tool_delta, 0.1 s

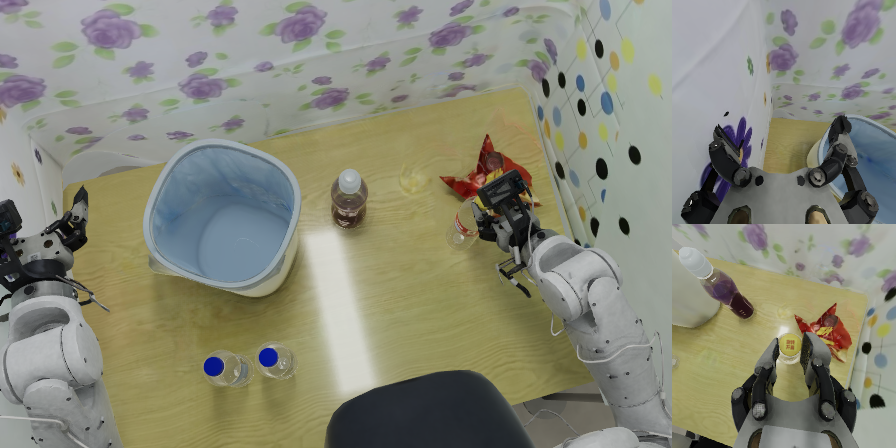R 260 1039 319, -41 58 70, 86 0 51, 31. L -419 819 250, -32 28 90, 94 -1 34, 120. Camera 1279, 0 97 26, 100 0 0

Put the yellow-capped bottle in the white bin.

R517500488500501500483 L500500500
